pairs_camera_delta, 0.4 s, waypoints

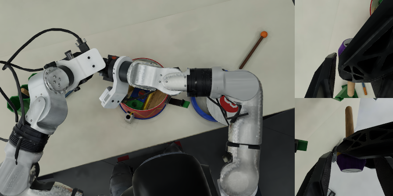R -135 -83 747, -82 -22 53, -53 -6 -85, 49. L -144 -83 751, 29 -35 89, 45 87 19, 36. Camera 932, 0 -22 -98

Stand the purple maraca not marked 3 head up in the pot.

R: position x=+44 y=-3 z=-13 rotation rx=+0.0 ry=+0.0 rz=+0.1 grip=+1 | L: position x=-13 y=-8 z=-10 rotation rx=+2.7 ry=+1.7 rz=-2.1 grip=-36
